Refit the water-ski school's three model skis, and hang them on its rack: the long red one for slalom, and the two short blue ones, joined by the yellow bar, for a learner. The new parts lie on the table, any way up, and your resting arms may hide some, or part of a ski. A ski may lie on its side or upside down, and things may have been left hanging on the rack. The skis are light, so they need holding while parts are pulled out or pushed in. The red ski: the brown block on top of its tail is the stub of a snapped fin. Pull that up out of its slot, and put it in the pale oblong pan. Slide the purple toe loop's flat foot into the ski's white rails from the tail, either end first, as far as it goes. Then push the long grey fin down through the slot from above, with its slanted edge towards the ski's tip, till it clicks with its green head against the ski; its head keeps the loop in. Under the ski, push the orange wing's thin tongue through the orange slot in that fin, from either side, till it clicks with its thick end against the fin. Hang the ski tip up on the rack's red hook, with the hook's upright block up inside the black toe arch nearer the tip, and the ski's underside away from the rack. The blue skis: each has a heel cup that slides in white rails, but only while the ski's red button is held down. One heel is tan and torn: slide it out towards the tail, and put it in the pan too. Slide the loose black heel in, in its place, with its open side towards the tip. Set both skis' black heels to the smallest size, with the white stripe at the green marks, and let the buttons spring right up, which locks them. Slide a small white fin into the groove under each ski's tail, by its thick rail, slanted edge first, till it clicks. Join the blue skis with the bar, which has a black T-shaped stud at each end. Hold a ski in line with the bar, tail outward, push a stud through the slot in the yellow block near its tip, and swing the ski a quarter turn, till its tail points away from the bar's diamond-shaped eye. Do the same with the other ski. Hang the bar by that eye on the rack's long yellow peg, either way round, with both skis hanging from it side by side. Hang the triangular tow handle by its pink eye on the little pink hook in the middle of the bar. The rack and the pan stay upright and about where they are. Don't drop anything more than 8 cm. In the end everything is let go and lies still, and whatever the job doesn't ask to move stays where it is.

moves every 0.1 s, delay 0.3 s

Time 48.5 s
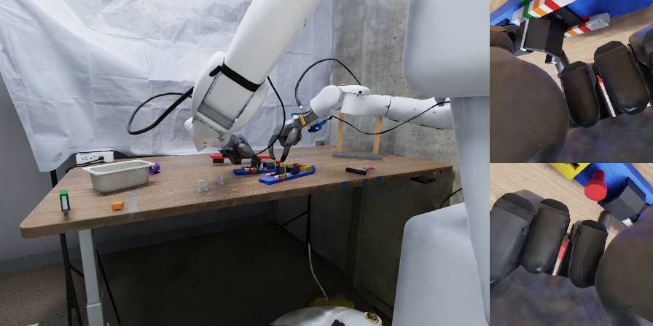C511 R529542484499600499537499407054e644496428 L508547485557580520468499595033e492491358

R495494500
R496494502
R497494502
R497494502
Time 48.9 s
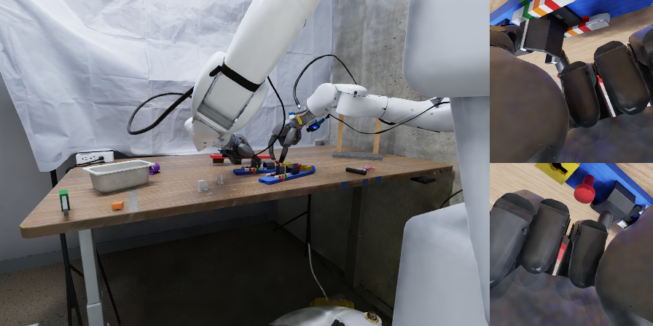C511 R528541481501600500531500405054e639498426 L508547485557580520468499595033e492491358

R498495501
R498496501
R499498501
hold
hold
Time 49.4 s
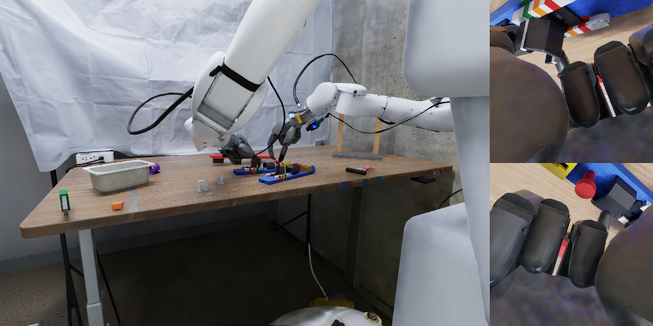C511 R527540482501600501531500405054e639498426 L508547485557580520468499595033e492491358

hold
R511500490500494500500 L500500500500500500520
R523500480500488500500 L500500500500500500520
R525502482500490499500 L500500500500500500517
R527503482500490499500 L492489498
R528502479500487500500 L485479496
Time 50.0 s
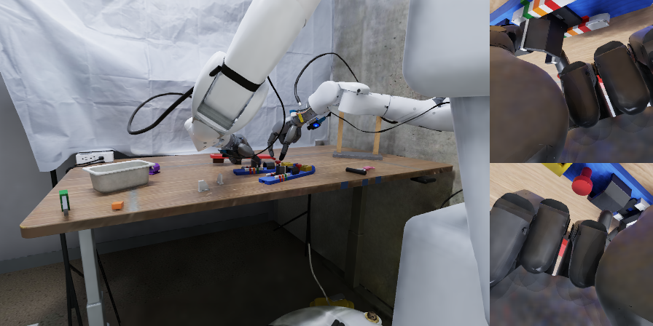C511 R529539479499600501536501407054e643497426 L508547485557580520468500595039e492491358

R526503483500489499500 L483478497
R526503483500490499500 L483485487499498504500
R526501480500488500500 L482491475496496507500
R527503482500489499500 L484492473496495507500
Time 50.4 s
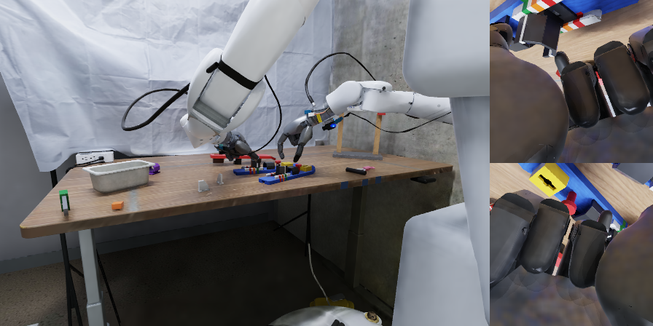C511 R538539471499600500551500414054e659493426 L504544484557580519468500595047e490490355

R517503492501494499500 L487494471497495508492
R507502498 L487498468496495509492
R502501499 L486500465495495509500
L486500466495494509500
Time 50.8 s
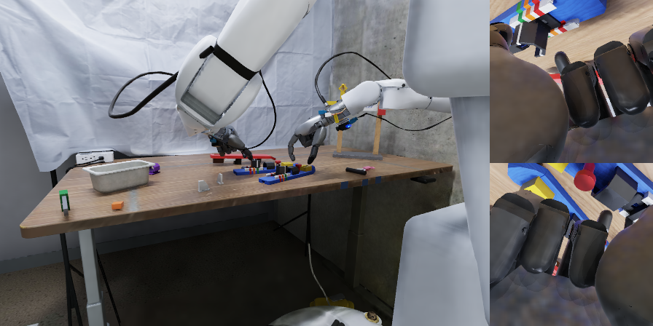C511 R546539465499600500563501422054e670487426 L497541475549585518463502593046e488488345

L486499466496494509500
L487499466496495509500
L487500465495495509491e500484468
L486500465495494509491
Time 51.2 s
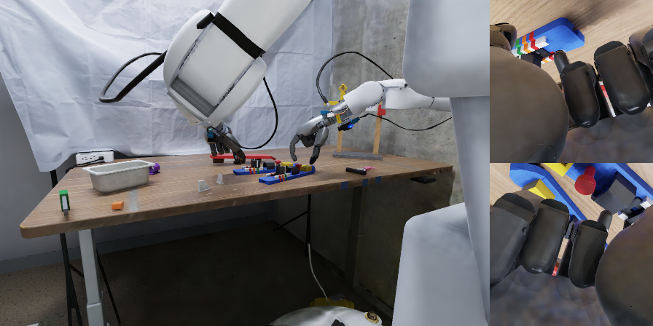C511 R547540464499600501564501423054e672486426 L491541462536592516455503589041e489485331

L487501466495494509500
L488501466495494509500
L488500466495494509500
L489500469495495508500
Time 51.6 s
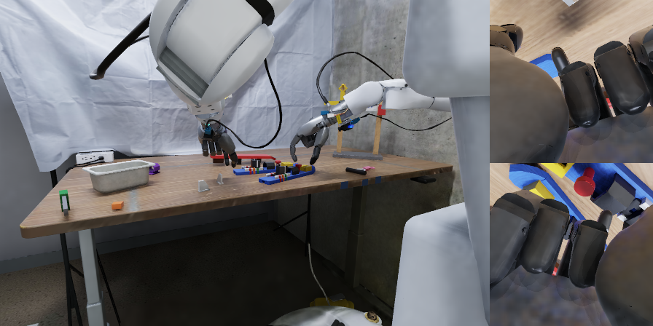C511 R548540464499600501564501423054e672486426 L484541449523597512447502585032e490480319

L494500480497497504500
L495499484498498504500
L493499484498497505500
L494499485498497504500
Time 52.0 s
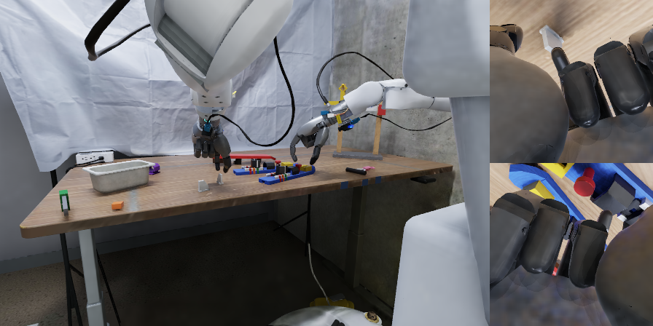C511 R548540464500600501564501423054e672486426 L479542437511599506440501580032e492475310

L496499488498498503500
L497499491
L498499493499499502500
L497499494
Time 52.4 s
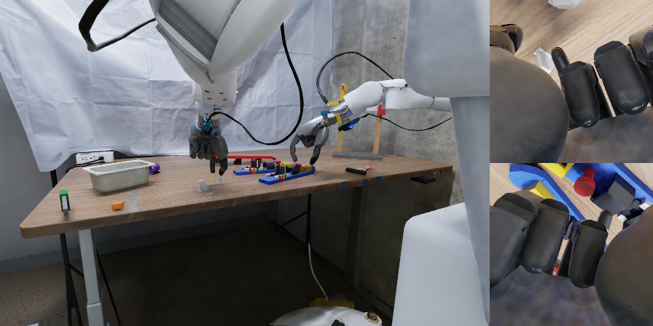C511 R548540464500600501564501423054e672486426 L476542431504600503437500578032e494473306

L498498495500499502500
L498498494500499502500
L499498495500499502500
L499499498
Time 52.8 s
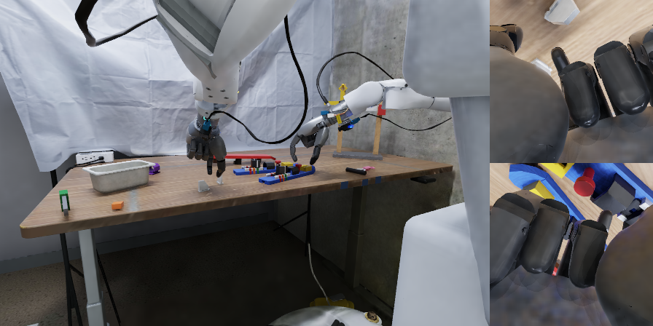C511 R548540464500600501564501423054e672486426 L474543427502600501436500577032e495472304

hold
L501498501
L501498501
L501498502
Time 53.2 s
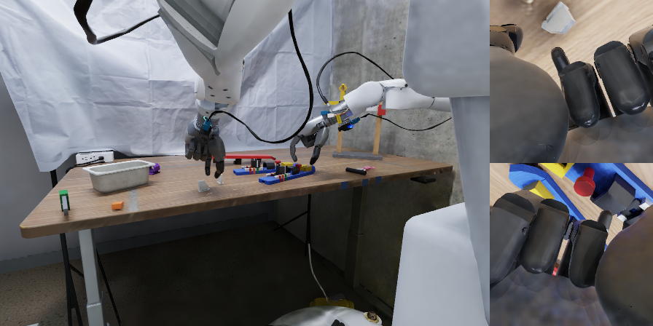C511 R548540464500600501564501423054e672486426 L474543425499600500435499576032e495471303

L500498502
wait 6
R490506506 L488501504500501499500
R482511511 L479502507
R482511513500501500500 L473502506499501501500
R485509511 L484507504
R488509508 L493512502
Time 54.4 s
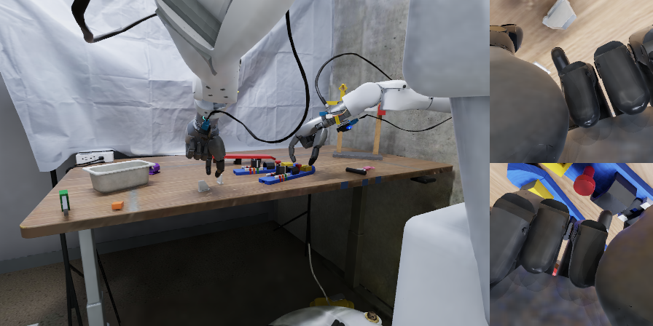C511 R546541465500600500564501423055e670487426 L472543427501600501436500577032e494471303

R490509507 L498515499
R492507506 L500514498
R494505505 L500510499
R496505503 L501509499
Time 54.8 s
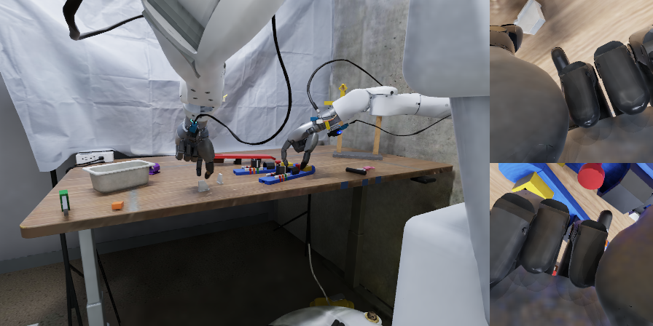C511 R540545469500600500563501423055e664490428 L467545428500600501436499577032e492471306

R498507501 L501509499
R499508501 L500510498
R500509500 L501510498
R500507500 L501508498
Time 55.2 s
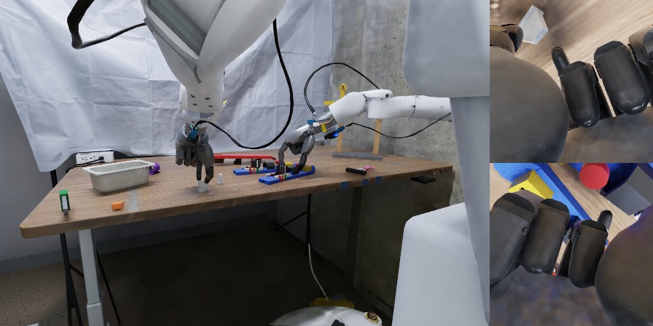C511 R538547470499600500563501422055e662491428 L466548429500600501436499577032e492472307

R500504500 L501505499
R499502500 L500503499
R499501500500501499460 L500503499500500500468
R500501500500501499460 L501503498500500500468
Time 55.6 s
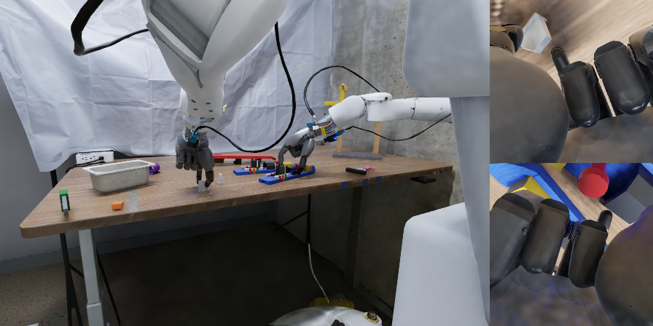C511 R538549470499600501563501422055e661491428 L466550428500600501436499577032e492473307

R500500500500500500462 L501503498499500500494
R500501500500500500462 L501503498
R500501500500500500462 L502503498
L502502498
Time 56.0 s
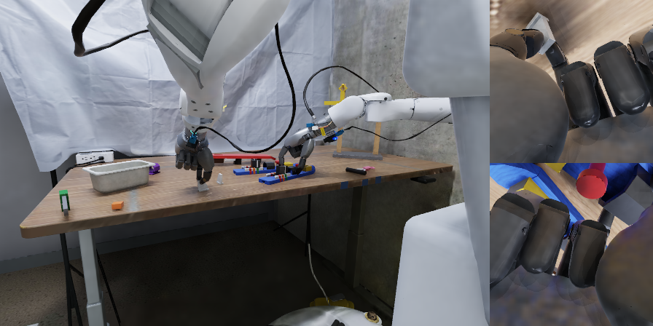C511 R538550470500600501563500422041e661491428 L466550429500600501436499577003e492473307

L502502498
L502502498
L501502498
L501502498
L501502498
L501502498
L501502498
L501502499
L501502499
L501502499
L501502499
L501502499
L501502499
R500480500500499501490 L502482499500500499499
R500459500501497502490 L503463499499499498499
R497449502504492509490 L505454503499496493499
R496451504506488514490 L506456507498493489499
R501459503506487514490 L508463507497491487499
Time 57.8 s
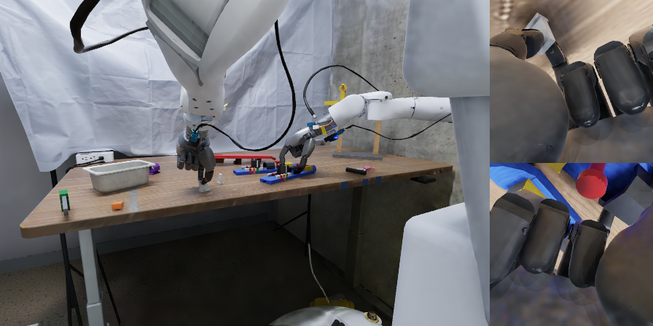C511 R539547469501600499564499423041e662490428 L468548427502600498436503577003e492472307

R501462502506487513490 L508463510498491487499
R500461502506486513490 L509466510498491486499
R501462502506486513490 L509467509498491486499
R501462505506487513490 L508468509498490487499
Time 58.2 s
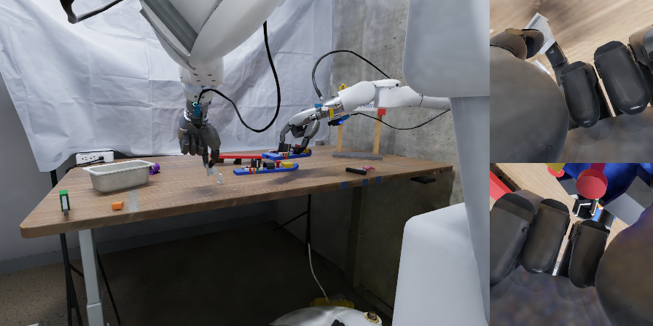C511 R538530469483598504574515434041e670484431 L474537425521597491431521569003e490472309

R500462504506487513490 L508469509498490487499
R500461504506486514490 L510471509498491486499
R500461504506486514490 L510472508497491486499e481489514
R500461505506487514490 L510473507497490486499e478483512
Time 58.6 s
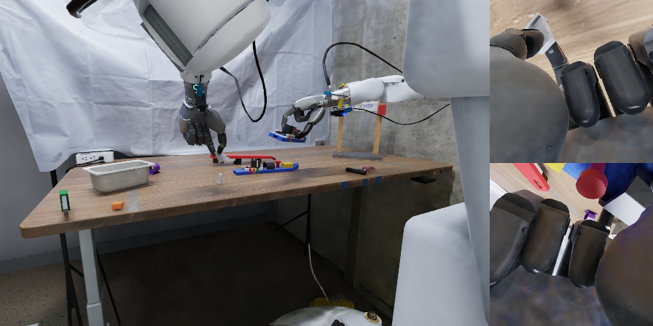C511 R538516469464593505581534451041e675477435 L480527425543589487430542558003e488474314

R499460504506487514490 L508475505496491488499
R498460504506487514490 L509476505497491487499
R497459503506486514490 L510475507497491486499
R497459502505486514490 L511477507497490486499e485486510
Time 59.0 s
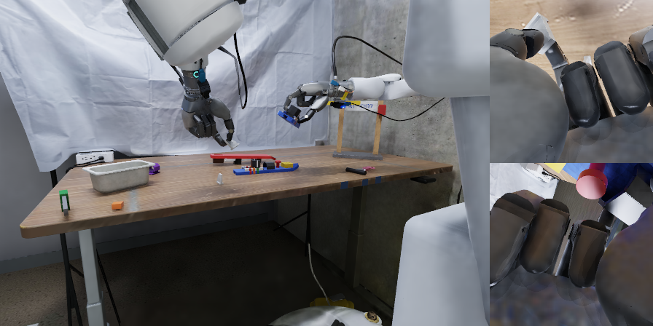C511 R538502468446584503580552470041e674473440 L487519425564576488435562545003e482472320

R497459502505486514490 L510478506496490486499e484483508
R498472503503492509490 L506480504495490488499
R498486503501498504490 L507479505496490487499
R499495500 L510480505496491486499
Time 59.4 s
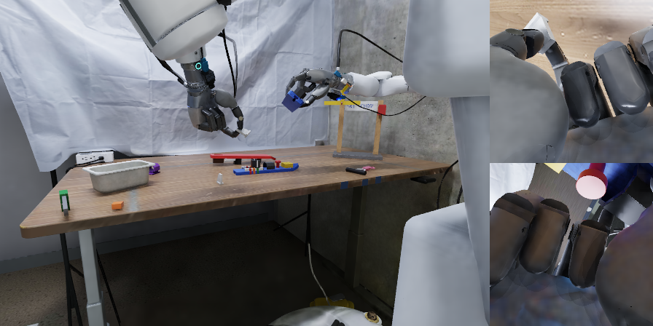C511 R538488469432573496573568490041e669472447 L495512425581558491447579532003e478470324

R499495498 L511481505496491486499e494494505
R499495498 L511482505496490486499e495494504
R499496498 L506484504496489487499
R499496499 L507484505496489486499
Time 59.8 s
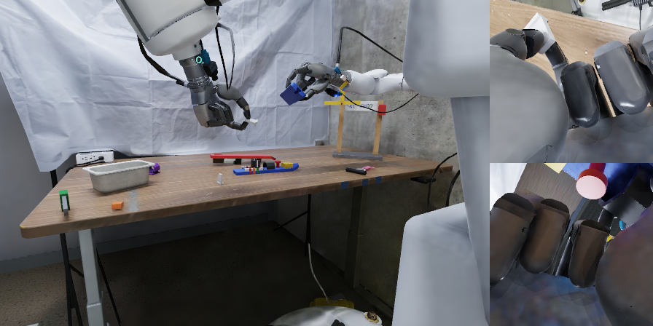C511 R537484470429570495570571494041e665472449 L501505425592538497463591519003e475468327

R500497499 L506485504495490487499
R500498499 L505486503494489488499
L505488502494489487499e495479492
L505491502495489487499
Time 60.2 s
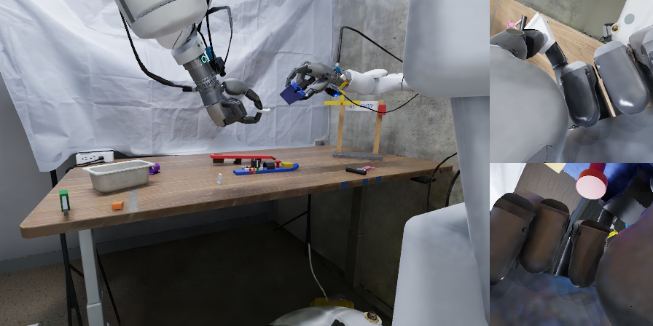C511 R537484469428569495570572494041e665472449 L509499425599516506484598508003e473463326

L506492502495490487499
L503495502497494493499e499490494
L502496502497494495499e499489494
L503496502497494493499
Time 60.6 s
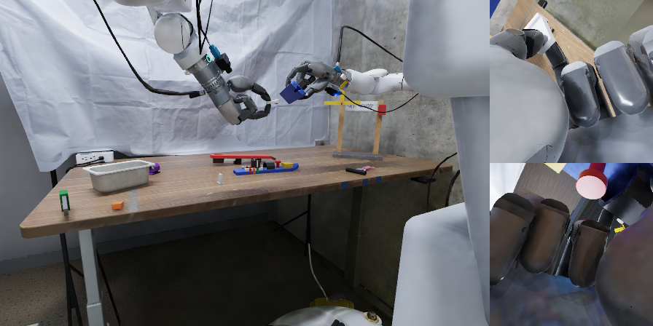C511 R537483469428569495569572494041e665472449 L515494425598495519505600499003e471457324

L505496501497494492499
L501498502498496496499e499488494
L501499500498497497499e497480494
L500498501498497497499
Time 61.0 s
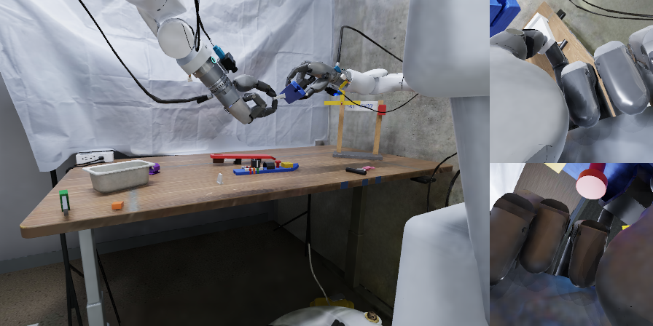C511 R537483469428569495569572494041e665472449 L518491425595484527518598494003e471454321

L503499500498496496499
L503498502498496496499
L503497501498496495499e500489495
L500498502499497498499e498486496
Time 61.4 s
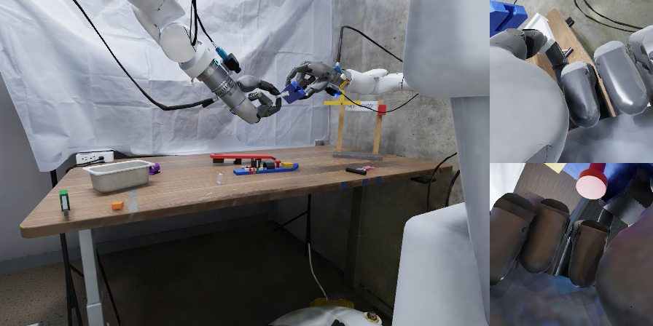C511 R537483469428569495569572494041e665472449 L520490425592477531526596492003e471451319

hold
L498500501
L498499502
L498498502
